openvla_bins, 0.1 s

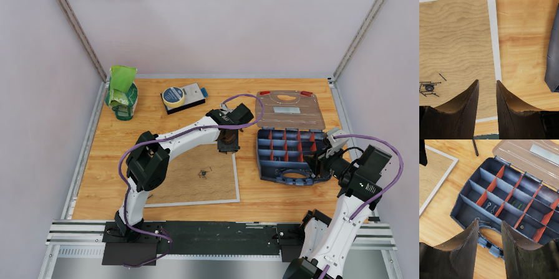R 323 53 819, -45 -49 75, 87 -45 23, 29. L 77 43 976, 15 19 97, 99 0 -15, 19. Camera 969, -2 -49 -87

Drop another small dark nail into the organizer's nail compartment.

128 128 128 128 128 128 86 118 134 129 118 119 121 54
